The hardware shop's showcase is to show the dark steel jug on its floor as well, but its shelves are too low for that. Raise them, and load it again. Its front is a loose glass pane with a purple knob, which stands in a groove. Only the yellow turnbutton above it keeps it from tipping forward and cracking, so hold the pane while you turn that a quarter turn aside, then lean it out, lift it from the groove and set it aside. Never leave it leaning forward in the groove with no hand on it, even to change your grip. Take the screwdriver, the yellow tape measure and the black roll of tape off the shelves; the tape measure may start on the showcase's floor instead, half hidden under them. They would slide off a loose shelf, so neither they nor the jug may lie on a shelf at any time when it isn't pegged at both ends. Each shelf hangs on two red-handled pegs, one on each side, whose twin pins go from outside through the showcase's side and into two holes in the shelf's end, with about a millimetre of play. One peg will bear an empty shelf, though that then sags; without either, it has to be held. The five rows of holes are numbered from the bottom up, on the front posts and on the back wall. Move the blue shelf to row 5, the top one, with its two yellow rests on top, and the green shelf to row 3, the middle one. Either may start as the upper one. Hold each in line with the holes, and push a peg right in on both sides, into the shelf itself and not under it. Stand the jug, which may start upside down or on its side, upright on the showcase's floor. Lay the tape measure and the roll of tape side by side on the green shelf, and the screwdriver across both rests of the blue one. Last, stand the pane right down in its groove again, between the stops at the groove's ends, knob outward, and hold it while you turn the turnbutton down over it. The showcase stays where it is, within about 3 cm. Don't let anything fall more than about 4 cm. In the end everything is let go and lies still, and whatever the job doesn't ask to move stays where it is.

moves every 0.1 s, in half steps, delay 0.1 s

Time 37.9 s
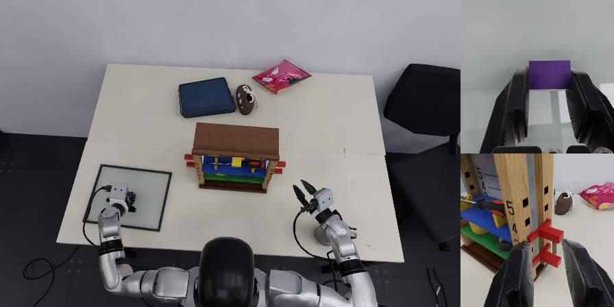C565 R558724327452512587588500548033e585710245 L414771334508573568599501487027e426731261

R440544509496524500527 L491494484496498500518
R434554509494528502508 L489478481
R440556507494526502500 L491472480
R438564503490528503500 L493462482
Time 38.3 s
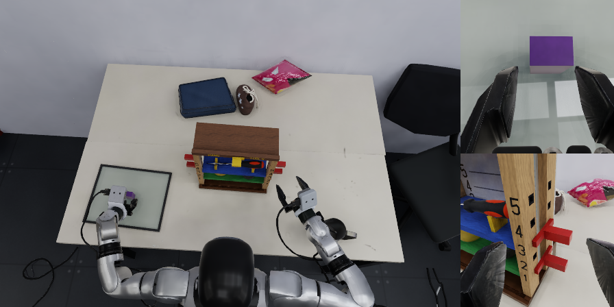C565 R548729330468510594595500533066e584717250 L413771329509576565599499487046e425730258

R436572503488530499500 L491458478
R434570501488526499500 L491456476
R434570501488526495500 L494464490
R434568501490528495500 L496474502
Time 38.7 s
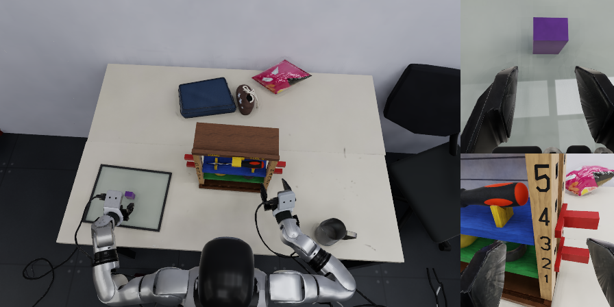C565 R537739332486515598599502514066e578732259 L412767324508576565599500488046e424729254

R436560503492526494500 L496484508
R438560503494526494500 L510482509508502502500
R436558505494528494500 L525476513516504499500
R436552505496526494500 L531474514520504499500
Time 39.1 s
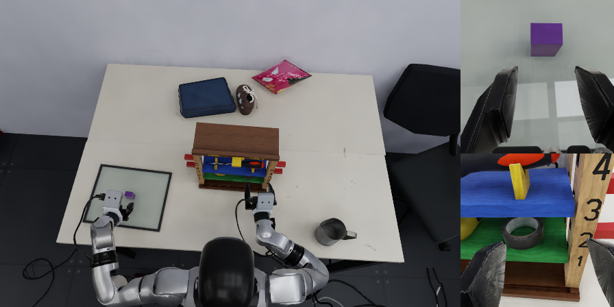C565 R528748334501518598600503498066e567744266 L413766325509574567599499487046e424729253

R458532500498514492500 L543468520528506497500
R478512497502504494500 L557458525536510496500
R488498495 L567452527540512494500
R486494495 L570450529542512496500
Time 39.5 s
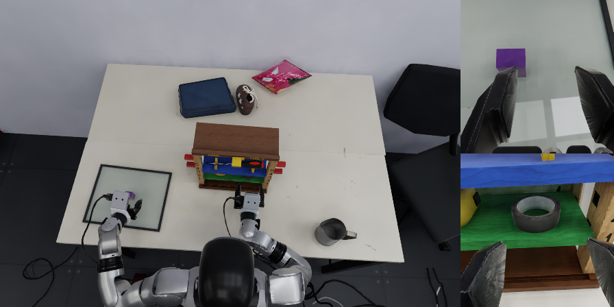C565 R523754335513520597599498487066e557749268 L422762328515563577598498483046e427733250

R484492495 L569450527542512494500
R484494495 L571452526542512494500
R486494497 L549468518528508499500
R490494499 L545472516524508501500
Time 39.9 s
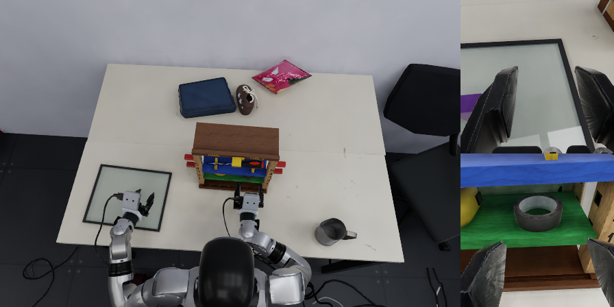C565 R522754334512519597599498488066e557749268 L435754333523541588597497476046e432740248

R494496498 L543474514524508499500
L547474516526508497500
L531480510518506499500
L526482509514504501500
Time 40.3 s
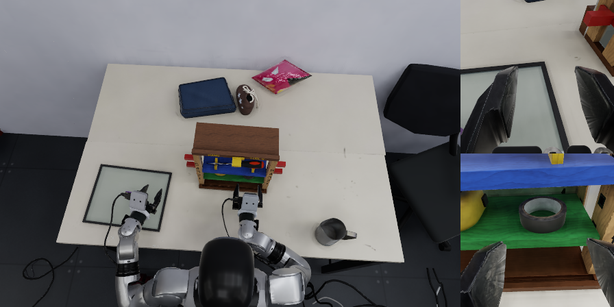C565 R521753334511519598599499489066e557749268 L440751335527530592596499473046e434743248

L526484507512504501500
L528484509514504499500
L524486507512504499500
L522488507512504499500
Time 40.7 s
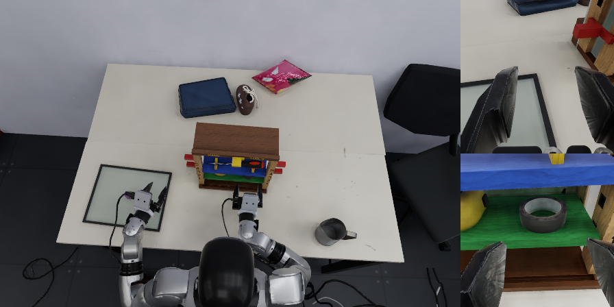C565 R521753334511519598599499489066e557749268 L444749336529523593596500471046e436744249

L520488505510504499500
L520488505510504499500
L520490505510504499500
L516490503508504500500
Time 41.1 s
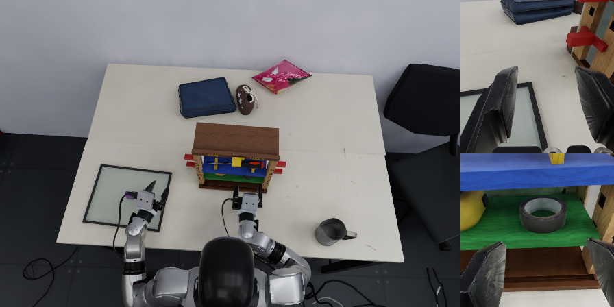C565 R521753334511519598599499489066e557749268 L447748337530519593595500469046e437745249

L510492501
L506496502
L506498502
L506498502
L506498500
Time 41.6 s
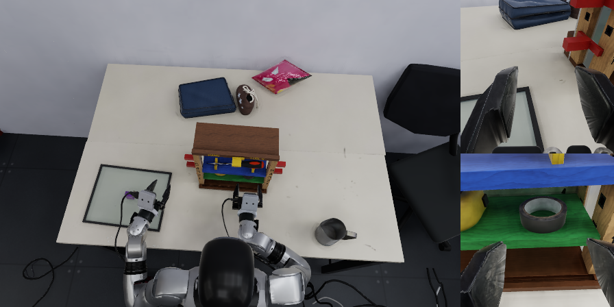C565 R521753334511519598599499489066e557749268 L448747337531517594595501468046e437746249

L504496500
L502496500
hold
hold
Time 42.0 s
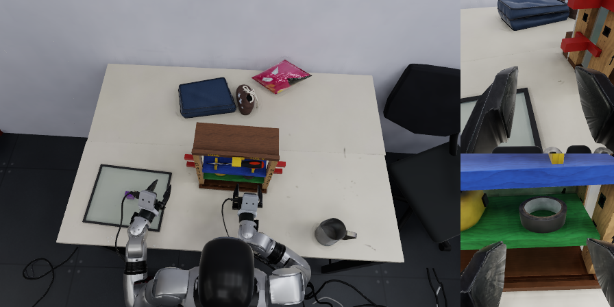C565 R521753334511519598599499489066e557749269 L448747337531516594595501468046e437746249

hold
R503500524
R504500544
R506500542
R508502538
R506502534
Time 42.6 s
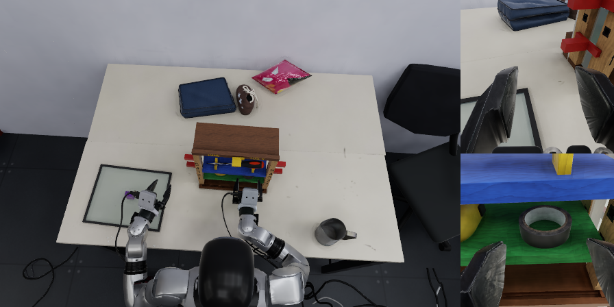C565 R521753340511518598599499489066e556748272 L448747337531516594595501468046e437746249

R506500536
R505502528
R505500524
R503498522
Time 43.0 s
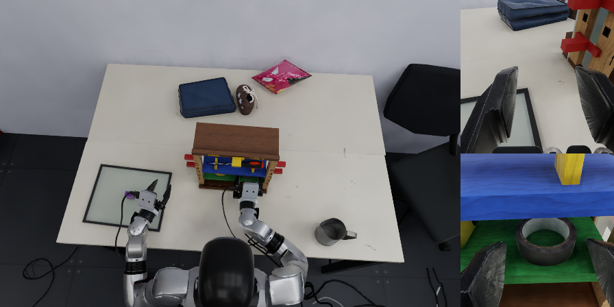C565 R522753344511518598599498489066e555747274 L448747337531516594595501468046e437746249

R503498522
R505498522
R505498522
R505496520
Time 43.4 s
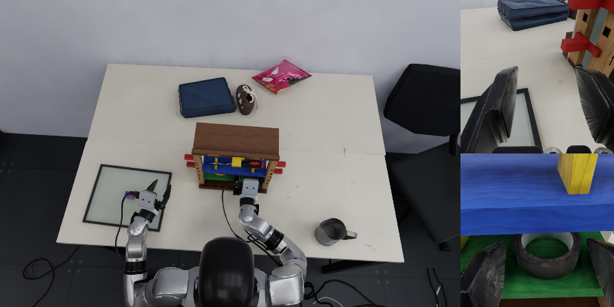C565 R522753348511519598599498489066e554747276 L448747337531516594595501468046e437746249

R503498514
R504498508
R502496506500500500476
R502494506500500500476
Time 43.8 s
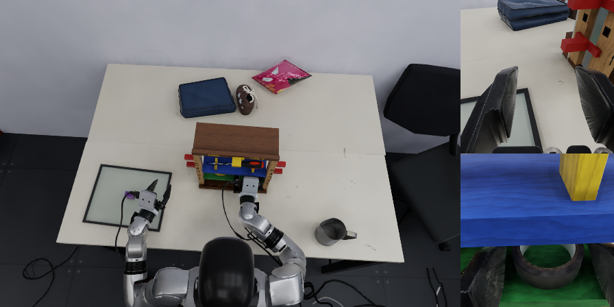C565 R522754349511519598599499489057e554747277 L448747337531516594595501468046e437746249

R502494504500500500486
R502496504500502502492
R502496504500502502492
R502496504500500500492
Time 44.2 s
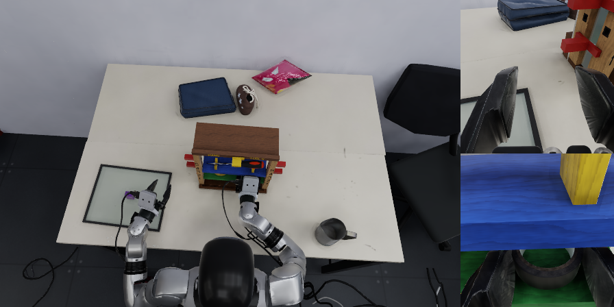C565 R522753349511519598599499489051e554746277 L448747337531516594595501468046e437746249

hold
hold
hold
hold
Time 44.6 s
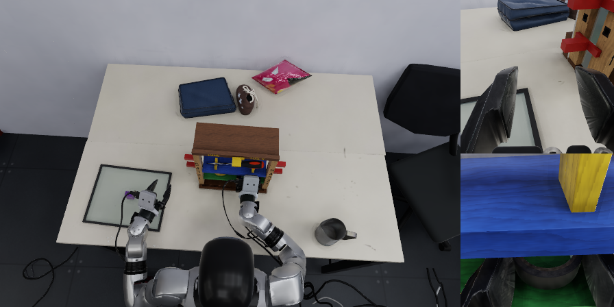C565 R522753349511519598599499489051e554746277 L448747337531516594595501468046e437746249

R500494496
R500490494
R497490478
R498496464
R495500444
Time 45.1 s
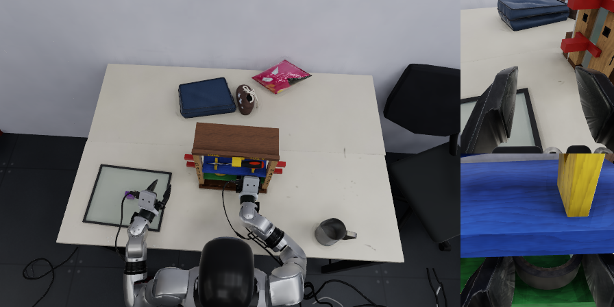C565 R522752347511520597599499489051e555747275 L448747337531516594595501468046e437746249

R493500432
R490496428
R490494426
R492494452
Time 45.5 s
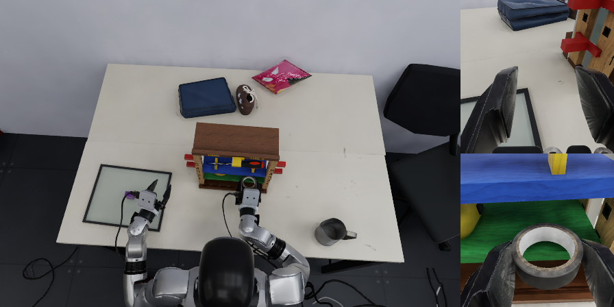C565 R522752337511520597599499489051e556748270 L448747337531516594595501468046e437746249

R495496476
R496522492
R496548494
R494568498
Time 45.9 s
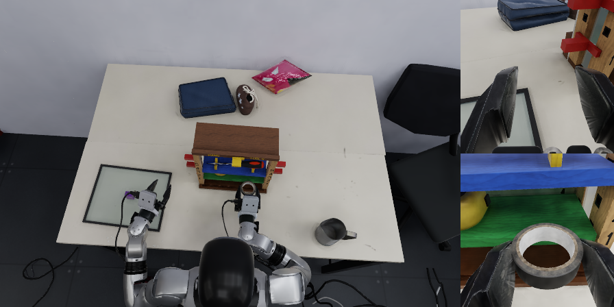C565 R521753333511519598599499489051e557749267 L448747337531516594595501468046e437746249

R490574499
R490560499
R494546496
R494526506
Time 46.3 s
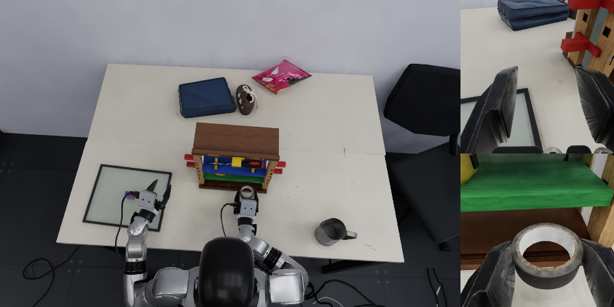C565 R521764333512519597599498488051e555751264 L448747337531516594595501468046e437746249

R495518516
R498510536
R503508550
R503508554
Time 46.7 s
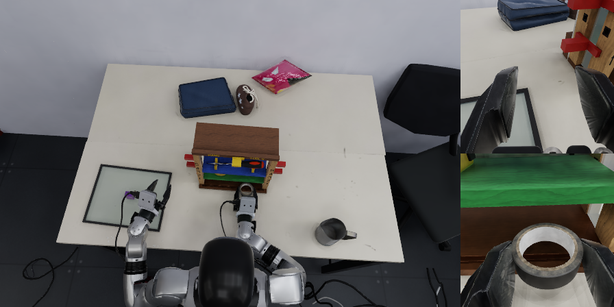C565 R521766338511518598599498489051e553751266 L448747337531516594595501468046e437746249

R505510550
R504508538
R504508530
R501506526
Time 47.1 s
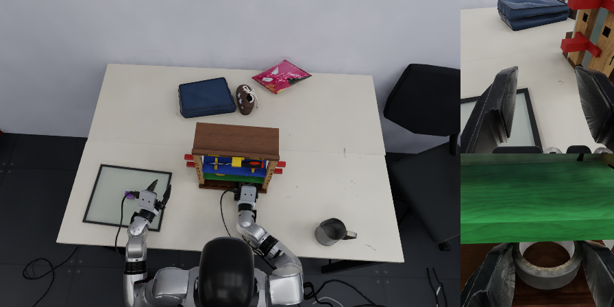C565 R522767346511518598599498489051e550750272 L448747337531516594595501468046e437746249

R499506522
R499506518
R499504516
R499502516
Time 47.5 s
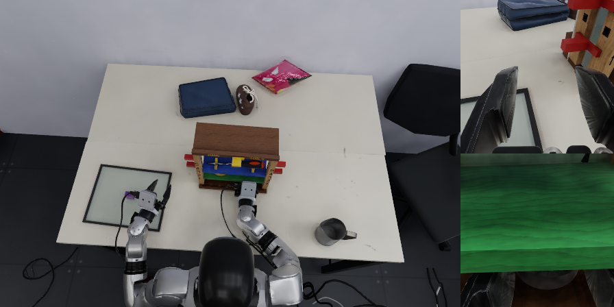C565 R522767350511519598599498489051e549749274 L448747337531516594595501468046e437746249

R499502510
R498502504
R496502500
R494506498
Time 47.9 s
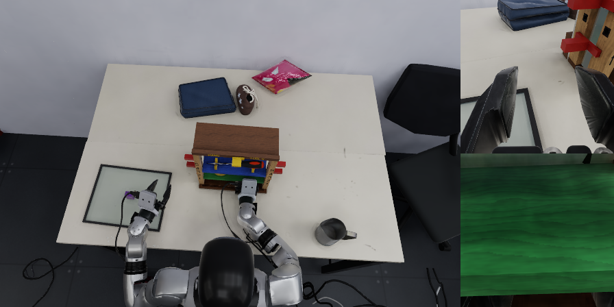C565 R522768352512519597599498489051e548749275 L448747337531516594595501468046e437746249

R494510498
R494508498
R496504498
R496500498
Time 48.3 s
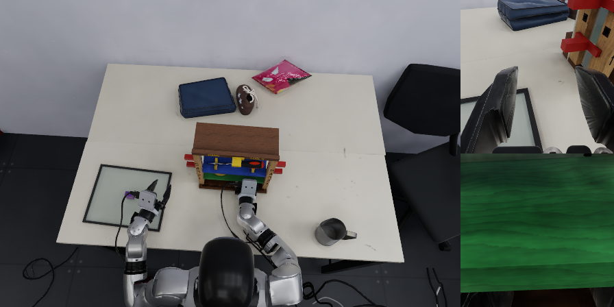C565 R522769352512520597599499488051e548749275 L448747337531516594595501468046e437746249

R494500498
R494500498
R494500498
R496500498
R496500498
